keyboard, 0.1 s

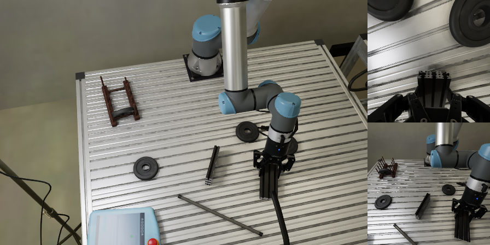R 302 1103 494, -6 93 -36, 99 1 -13, 62. Camera 1126, 0 84 55, 100 0 0

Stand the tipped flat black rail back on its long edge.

> r6 i4 l1 x11
